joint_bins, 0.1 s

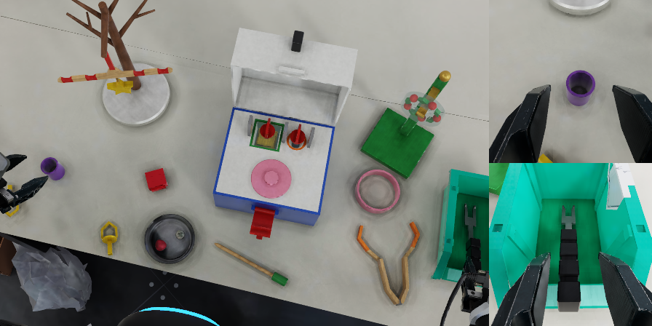R joints -32 -101 88 8 112 -35 19, 255 -389 71, 85 -1 -52, -2 -100 -1, 37. L joints -30 92 -63 30 -86 -18 -45, 282 336 71, 70 -42 -58, -51 -86 1, 49. Camera 74 -52 946, 30 6 -95, 18 -98 0

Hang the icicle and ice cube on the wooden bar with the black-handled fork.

128 128 128 128 128 128 128 113 128 128 128 128 128 128 128 154
